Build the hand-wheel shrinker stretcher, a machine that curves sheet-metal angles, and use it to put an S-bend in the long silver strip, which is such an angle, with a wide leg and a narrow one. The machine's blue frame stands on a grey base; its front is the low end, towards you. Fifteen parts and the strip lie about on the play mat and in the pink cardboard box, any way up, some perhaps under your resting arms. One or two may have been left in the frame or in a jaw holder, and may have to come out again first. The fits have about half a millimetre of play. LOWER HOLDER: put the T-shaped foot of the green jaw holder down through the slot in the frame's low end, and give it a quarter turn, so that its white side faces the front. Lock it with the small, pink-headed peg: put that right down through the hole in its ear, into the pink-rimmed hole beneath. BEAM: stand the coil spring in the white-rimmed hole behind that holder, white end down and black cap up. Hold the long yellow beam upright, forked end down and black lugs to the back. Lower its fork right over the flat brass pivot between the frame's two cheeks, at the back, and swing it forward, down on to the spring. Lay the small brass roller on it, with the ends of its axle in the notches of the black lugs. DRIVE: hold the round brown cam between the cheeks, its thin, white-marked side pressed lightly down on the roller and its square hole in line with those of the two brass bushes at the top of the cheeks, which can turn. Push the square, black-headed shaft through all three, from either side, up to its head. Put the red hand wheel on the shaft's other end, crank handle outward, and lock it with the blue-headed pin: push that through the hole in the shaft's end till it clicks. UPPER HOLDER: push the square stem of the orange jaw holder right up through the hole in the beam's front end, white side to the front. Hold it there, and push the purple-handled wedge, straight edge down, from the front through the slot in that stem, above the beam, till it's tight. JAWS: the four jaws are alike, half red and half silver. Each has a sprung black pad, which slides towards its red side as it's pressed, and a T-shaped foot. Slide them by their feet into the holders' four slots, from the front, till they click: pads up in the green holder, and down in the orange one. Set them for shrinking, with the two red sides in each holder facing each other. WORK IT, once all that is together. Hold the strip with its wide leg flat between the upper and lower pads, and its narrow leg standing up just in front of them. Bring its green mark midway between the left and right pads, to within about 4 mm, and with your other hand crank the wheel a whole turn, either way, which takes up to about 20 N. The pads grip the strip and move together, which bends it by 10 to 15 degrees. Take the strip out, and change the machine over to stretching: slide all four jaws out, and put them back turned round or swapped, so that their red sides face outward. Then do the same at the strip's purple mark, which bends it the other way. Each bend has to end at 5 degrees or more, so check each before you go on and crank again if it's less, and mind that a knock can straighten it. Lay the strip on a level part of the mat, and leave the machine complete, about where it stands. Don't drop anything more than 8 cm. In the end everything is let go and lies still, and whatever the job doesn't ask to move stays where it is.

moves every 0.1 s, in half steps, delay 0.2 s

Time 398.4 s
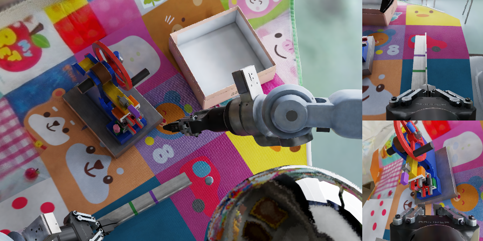C567 R501745351425565512561559554017e645681331 L478761305560571537552500415003e406667201

R515496505489502506500 L509484548501496498498
R515494500483500512500 L510484560
R523494507482502511500 L515476577503496499498e505564542
R518502508489502506500 L506484549e506544525
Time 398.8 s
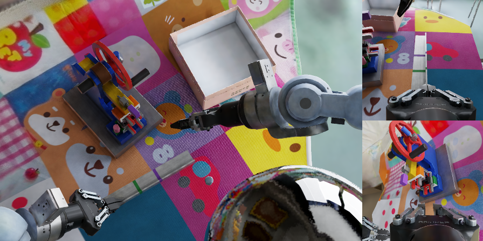C567 R504743351421560506556569547017e649676328 L480758316559571538554500416003e406675207

R510500507488502508500 L507488547501496498498
R508498502483500512500 L506490558498496499498
R512502508484502510500 L506482571503496499498
R509504509489502506500 L501486549
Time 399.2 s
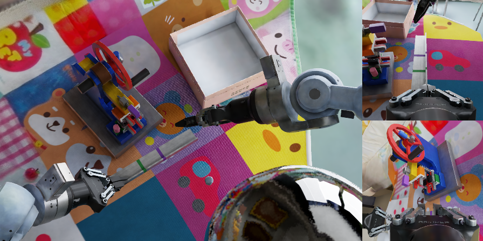C567 R506742351416555499550578538017e652673325 L482756327558571540557500418003e407684214

R506504505 L498492539502496501498
R505504504 L496492538
R504504502 L496492538
R502504501 L495492531500498500498
